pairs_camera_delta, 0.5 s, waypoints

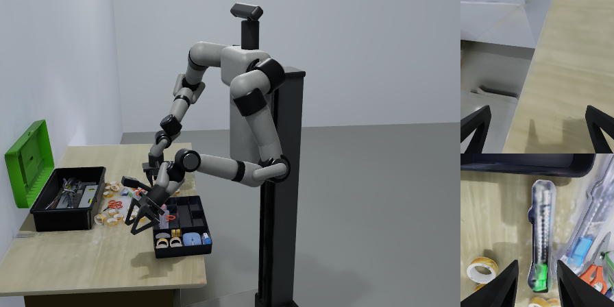R -274 127 1950, 0 94 35, -97 8 -22, 35. L -277 203 1451, -64 76 -13, -36 -15 92, 89. Base. Camera 836, 0 -94 -34

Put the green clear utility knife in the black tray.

R: position x=-4 y=+8 z=-1 rotation rx=-0.3 ry=-0.4 rz=+0.3 grip=+1 | L: position x=+0 y=+0 z=+0 rotation rx=-0.1 ry=-0.1 rz=+0.0 | base forward=+0 left=+0 turn_left=+0.0
